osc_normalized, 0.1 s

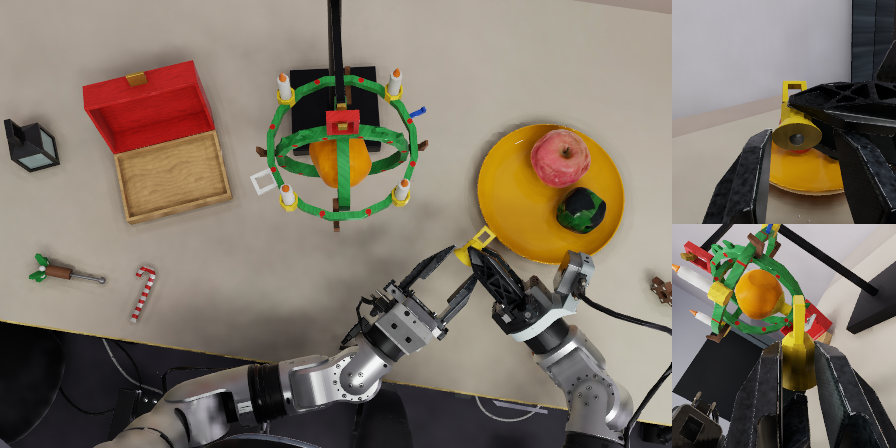R 301 -144 135, 59 78 21, 52 -17 -84, 16. L 286 -130 125, 81 -54 23, -54 -84 -8, 33. Camera 136 -17 828, 23 5 -97, 19 -98 0

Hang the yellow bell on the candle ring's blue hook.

[0.000, 0.000, 0.000, 0.000, 0.000, 0.000, 1.00, -0.011, 0.006, -0.002, 0.000, 0.000, 0.000, 0.01]
